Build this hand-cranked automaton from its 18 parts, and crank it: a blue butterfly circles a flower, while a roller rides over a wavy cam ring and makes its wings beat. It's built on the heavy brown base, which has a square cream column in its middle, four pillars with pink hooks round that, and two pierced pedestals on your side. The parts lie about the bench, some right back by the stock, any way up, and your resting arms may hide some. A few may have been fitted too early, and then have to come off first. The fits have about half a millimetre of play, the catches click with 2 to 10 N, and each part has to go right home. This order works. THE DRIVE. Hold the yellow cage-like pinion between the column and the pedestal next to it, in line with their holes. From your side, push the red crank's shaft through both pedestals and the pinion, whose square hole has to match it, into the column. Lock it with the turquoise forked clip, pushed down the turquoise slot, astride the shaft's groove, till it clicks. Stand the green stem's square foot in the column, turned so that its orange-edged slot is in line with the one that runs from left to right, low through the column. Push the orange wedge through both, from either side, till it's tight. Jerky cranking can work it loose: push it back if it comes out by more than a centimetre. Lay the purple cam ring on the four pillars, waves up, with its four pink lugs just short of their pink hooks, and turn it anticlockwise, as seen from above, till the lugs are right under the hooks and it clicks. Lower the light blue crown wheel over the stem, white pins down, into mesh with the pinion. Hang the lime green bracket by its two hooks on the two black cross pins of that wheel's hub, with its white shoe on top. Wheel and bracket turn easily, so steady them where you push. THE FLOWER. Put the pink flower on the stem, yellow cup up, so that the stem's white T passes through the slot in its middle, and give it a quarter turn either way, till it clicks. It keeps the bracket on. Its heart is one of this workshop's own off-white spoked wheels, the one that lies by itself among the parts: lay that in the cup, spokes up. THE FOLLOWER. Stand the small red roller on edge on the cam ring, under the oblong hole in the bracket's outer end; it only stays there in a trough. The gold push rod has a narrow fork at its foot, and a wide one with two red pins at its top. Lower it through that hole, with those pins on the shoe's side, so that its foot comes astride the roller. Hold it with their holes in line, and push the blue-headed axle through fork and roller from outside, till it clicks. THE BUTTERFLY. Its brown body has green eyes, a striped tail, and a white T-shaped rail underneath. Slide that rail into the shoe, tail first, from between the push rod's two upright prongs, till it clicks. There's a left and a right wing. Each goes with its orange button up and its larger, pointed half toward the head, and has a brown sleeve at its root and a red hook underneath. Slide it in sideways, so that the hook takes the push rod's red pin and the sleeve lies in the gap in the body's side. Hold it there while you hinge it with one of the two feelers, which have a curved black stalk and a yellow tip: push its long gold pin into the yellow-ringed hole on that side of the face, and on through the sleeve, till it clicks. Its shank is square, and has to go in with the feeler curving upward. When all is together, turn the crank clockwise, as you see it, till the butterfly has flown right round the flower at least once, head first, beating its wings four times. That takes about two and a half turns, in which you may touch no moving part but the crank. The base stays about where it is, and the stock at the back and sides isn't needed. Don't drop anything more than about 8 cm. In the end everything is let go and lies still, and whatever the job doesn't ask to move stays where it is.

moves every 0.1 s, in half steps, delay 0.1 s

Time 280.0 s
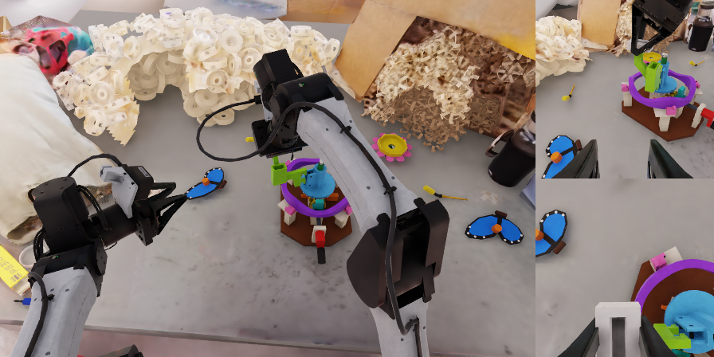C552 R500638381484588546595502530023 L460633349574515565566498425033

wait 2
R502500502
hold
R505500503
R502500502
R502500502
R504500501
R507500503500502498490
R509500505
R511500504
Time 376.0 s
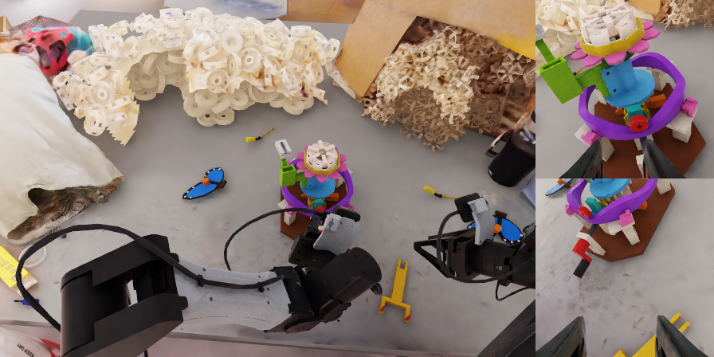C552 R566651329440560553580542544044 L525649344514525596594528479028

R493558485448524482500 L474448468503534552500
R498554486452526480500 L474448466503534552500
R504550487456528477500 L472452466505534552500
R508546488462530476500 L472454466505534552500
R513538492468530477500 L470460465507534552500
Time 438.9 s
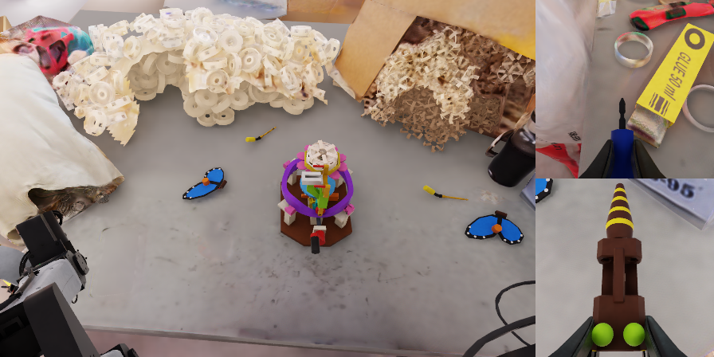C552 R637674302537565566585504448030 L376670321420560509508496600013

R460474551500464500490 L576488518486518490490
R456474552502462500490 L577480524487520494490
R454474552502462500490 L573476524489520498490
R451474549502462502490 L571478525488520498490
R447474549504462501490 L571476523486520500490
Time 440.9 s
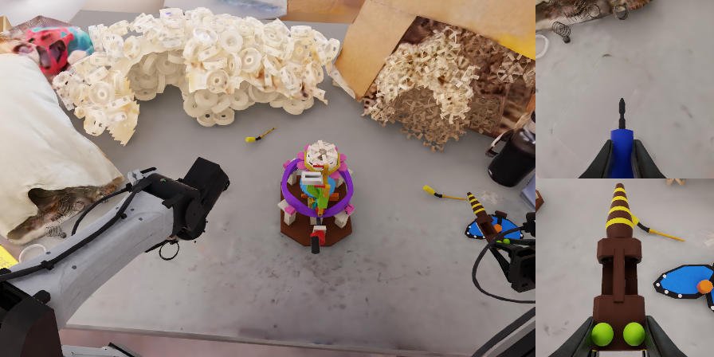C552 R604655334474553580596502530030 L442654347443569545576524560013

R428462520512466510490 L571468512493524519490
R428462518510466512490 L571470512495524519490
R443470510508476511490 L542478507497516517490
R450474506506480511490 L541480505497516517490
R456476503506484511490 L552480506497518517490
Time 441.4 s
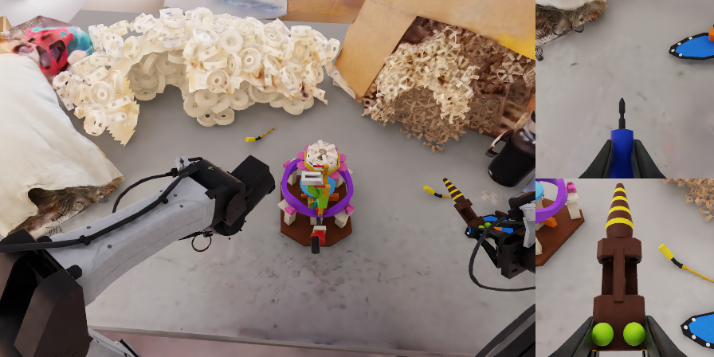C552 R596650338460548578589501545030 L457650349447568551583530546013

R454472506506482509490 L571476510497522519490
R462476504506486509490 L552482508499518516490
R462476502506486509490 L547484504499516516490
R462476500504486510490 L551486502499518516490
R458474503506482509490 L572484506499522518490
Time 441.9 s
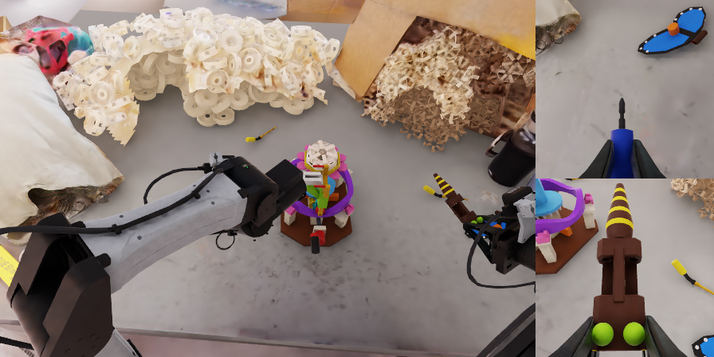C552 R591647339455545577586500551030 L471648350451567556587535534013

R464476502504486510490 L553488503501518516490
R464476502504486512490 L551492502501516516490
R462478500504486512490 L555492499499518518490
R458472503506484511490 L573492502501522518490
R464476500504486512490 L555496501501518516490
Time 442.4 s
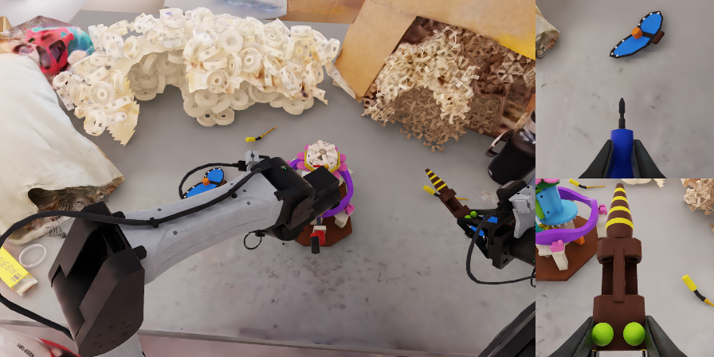C552 R587644340449542575582498557030 L487647350456565562589539522013

R464478500504488512490 L552500497501518518490
R461482498502488512490 L556500497499518518490
R455482499504488512490 L574502496501522520490
R461484498502490510490 L554504495501518518490
R467488495502494510490 L552508493501518520490
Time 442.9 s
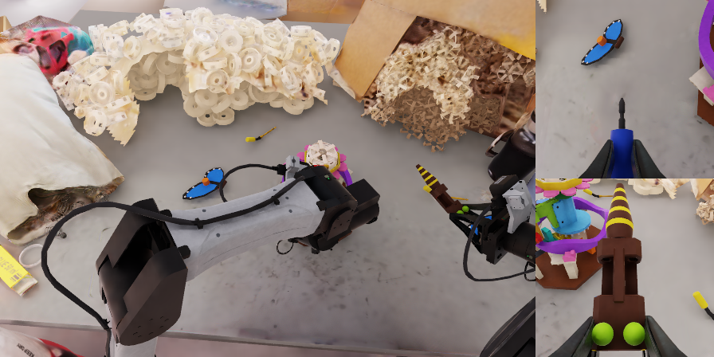C552 R583642342444540573579498562030 L502649348462564566590542511013

R470490493499496508490 L554508495501518520490
R468494493499496508490 L572512494501522520490
R470490493499496508490 L579522489501524520490
R474488490499498508490 L579528487499524520490
R478484489501498506490 L570528492501520520490
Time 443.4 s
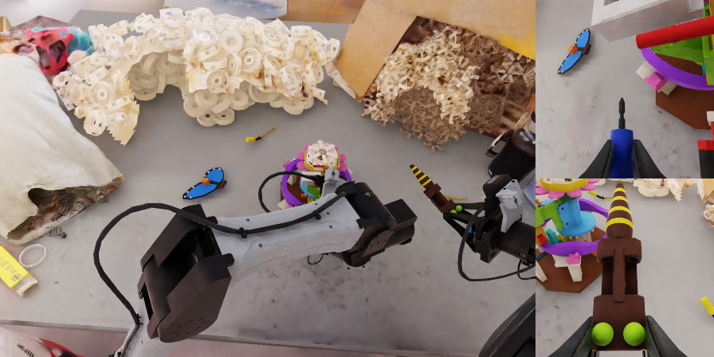C552 R582643342443539572578498562030 L516652345467563570589547500013

R478484489501498506490 L560532498501518518490
R478484489501498506490 L551534500503516518490
R478486489499498508490 L541530501503514516490
R480488489499498508490 L528528508504510513490
R487492492499498506490 L515526516504506512490
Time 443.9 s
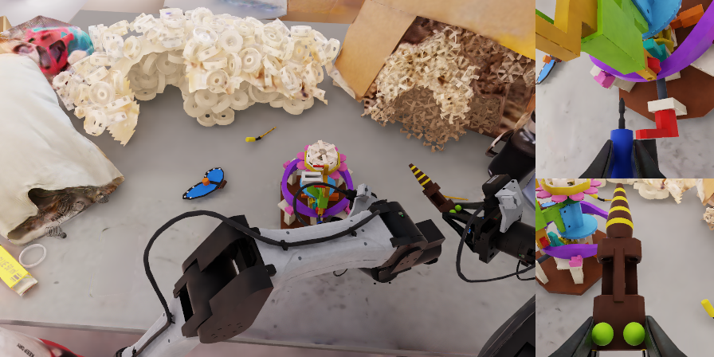C552 R581642342443538573578498562030 L527659344469563571585551492013

R491498495497498505490 L507524517506504509490
R495500497 L505524517505504507490
L505522515505504507490
L501524516506504509490
R505500503 L498526514506504509490
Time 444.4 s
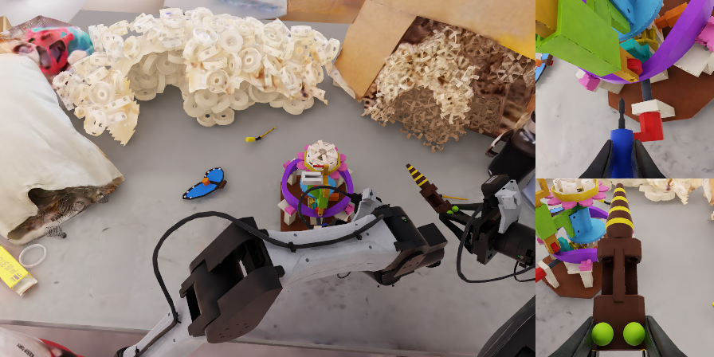C552 R579641340441538571578502563030 L529661345471563572586551490013

R505500503 L494528515504502512490
R505498503 L494526515504502512490
R505498503 L495524517504502510490
R505498503 L493524517506502509490
R505500503 L493524517506500509490
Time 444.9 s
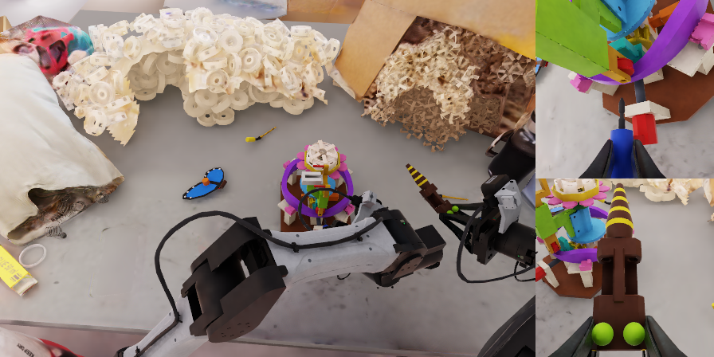C552 R579641341441538572577501563030 L529664345471563572585551490013

L492518515506500509490
R502504502 L494514513506500509490
R502504500 L492512513504500510490
R502504500 L492512513504500510490
R502504500 L492512513504500510490
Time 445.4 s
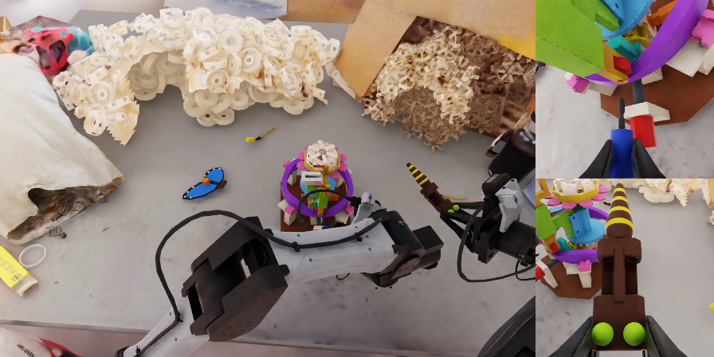C552 R579641341441538572577500563030 L529665346471563572585551490013

R500504500 L494510511503502508490
L497504507503502506490
hold
hold
hold
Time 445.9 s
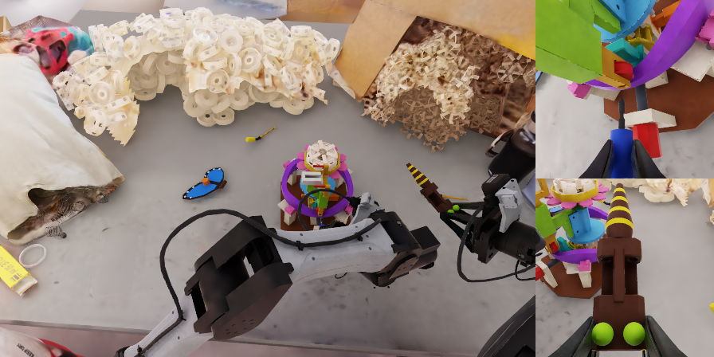C552 R579641341441538572577500563030 L528666347469560573583555491013

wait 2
L498504500
L498506502
L499506504
L499502506
L497502507
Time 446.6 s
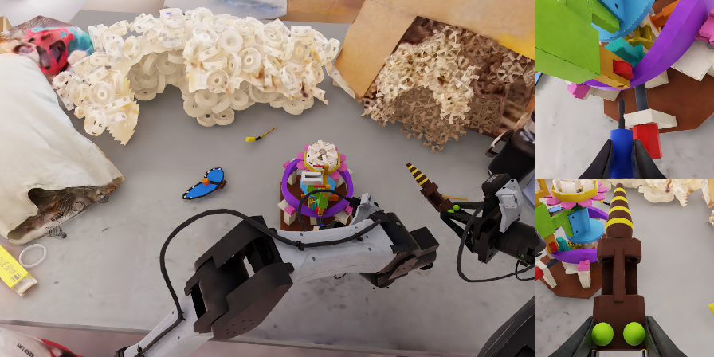C552 R579641341441538572577500563030 L528667348469560574583555490013

L497502507
L499502506
L501500508
L501498506
L501500504
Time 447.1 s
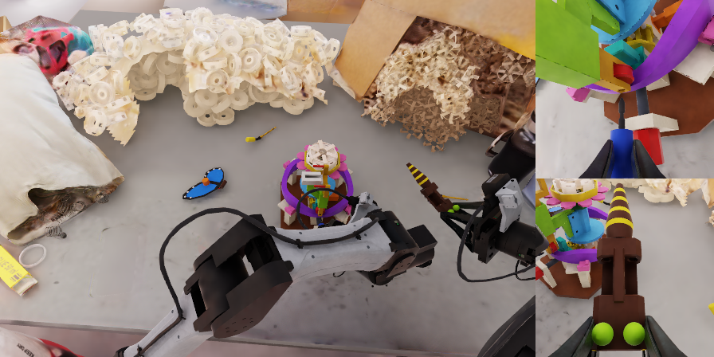C552 R579641341441538572577500563030 L528668349469560573583555490013

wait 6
L501498504
L503498506
L503498506
L503498508
L505496507
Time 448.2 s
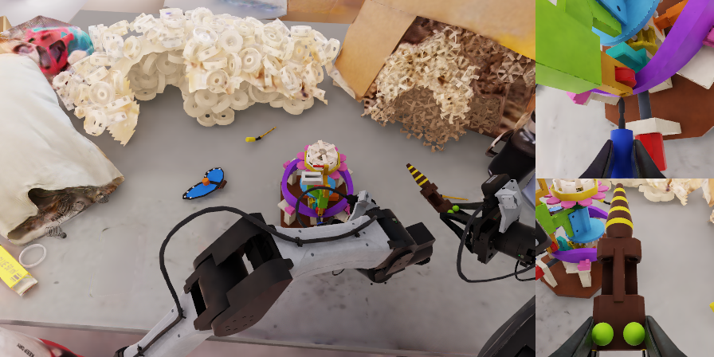C552 R579641341441538572578500563030 L527668350468560573583556490013

L505494507
L509494503504500497490
L510494500
L510494500506502497490
L508494499506502497490
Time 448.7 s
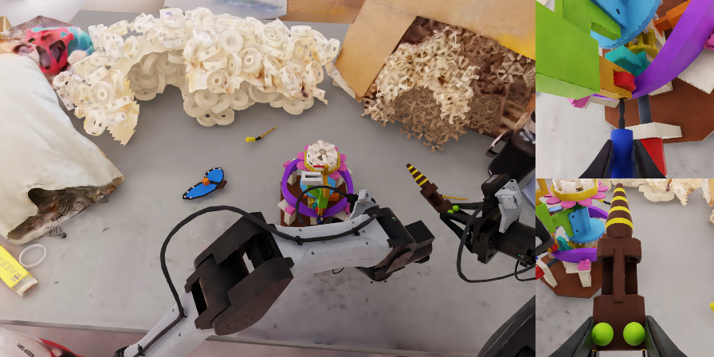C552 R579641341441538572578500563030 L528668350468560573583556491013

L508494499508502497490
L506494497506502499490
L504494497506500499490
L502494498506500499490
L502494498508500499490
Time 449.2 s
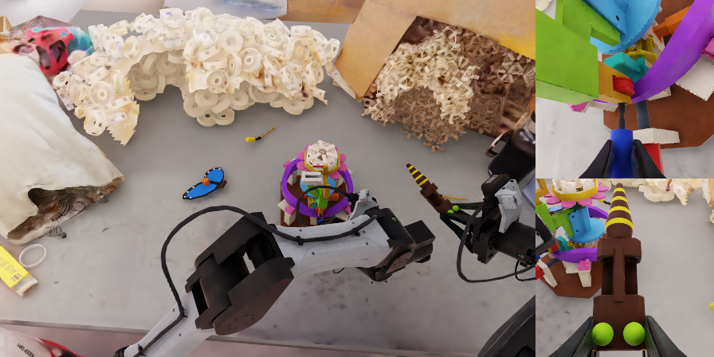C552 R579641341441538572578500563030 L528668351469559575583555492013

L502496500508500499490
L502496502508500499490
L500494502508500499490
L501494504508500499490
L501494504508500499490
L501494504508500497490
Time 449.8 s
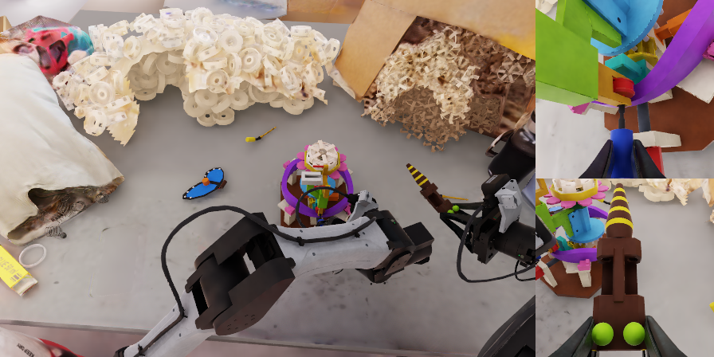C552 R579641341441538572578500563030 L528668351468557576583556493013

L503494504508500497490
L503494504508500497490
L503494504508498497490
L503494506508498497490
L503494506508498497490
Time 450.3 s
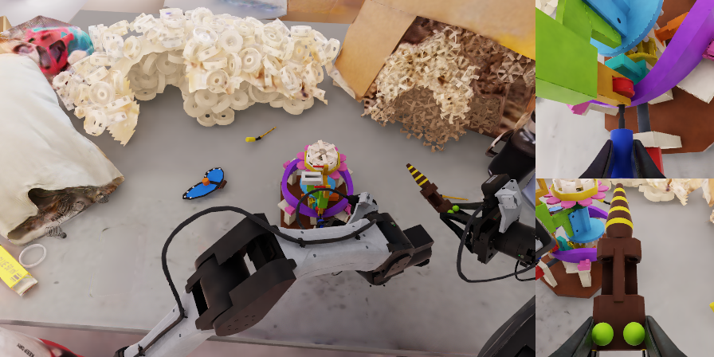C552 R579641341441538572578500563030 L528668351468555577583556493013

L503494508510500496490
L501494508510500496490
L501494508510498496490
L503494508507498495490
L503494508505498495490
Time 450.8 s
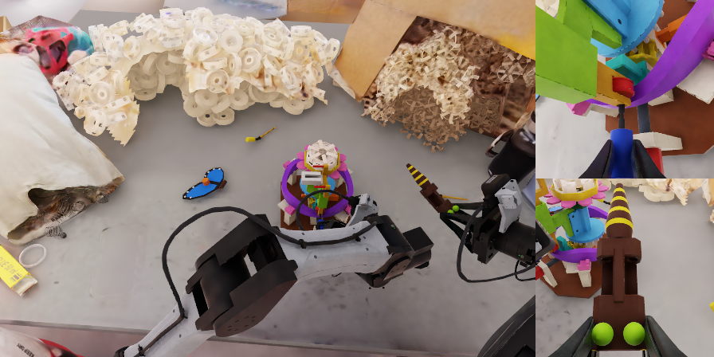C552 R579641341441538572578500563030 L528668351468554578582557494013

L503494508505498495490
L501494508505498495490
L501494508506498497490
L501494506
L499494506
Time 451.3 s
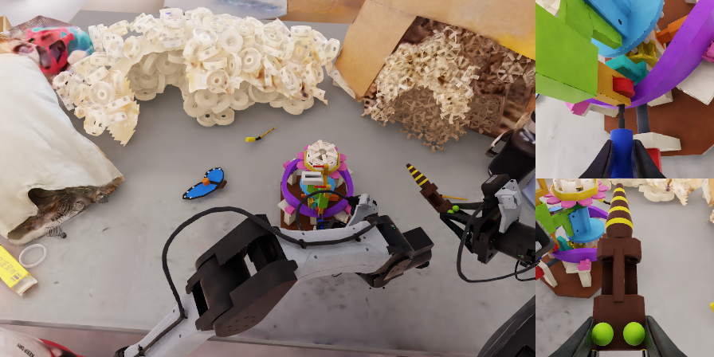C552 R579641341441538572578500563030 L528668352469554578583556495013

L499494506
L500494502
L503494495504502499490
L503494495
L501492494
L501492494
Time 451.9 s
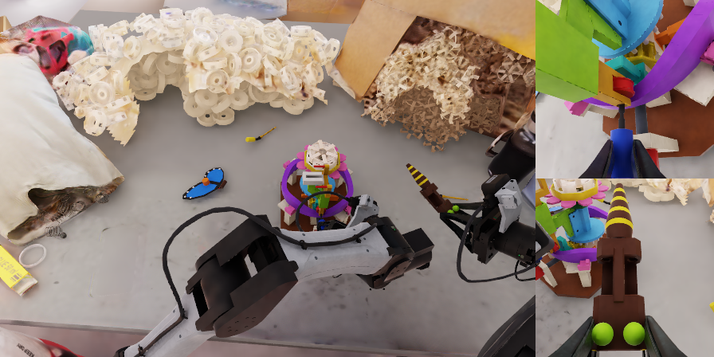C552 R579641341441538572578500563030 L528669352469553579583555496013

L501492494
L501492494
L501492494
L501492494
L501492494
L501492494
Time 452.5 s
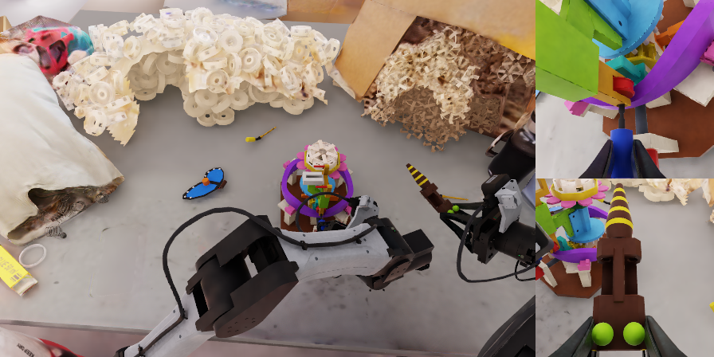C552 R579641341441538572578500563030 L528669351469552580583555496013

L499492496
L499492496
L497494496
L499494496
L498492498
L498494498
L498494498
L500496498
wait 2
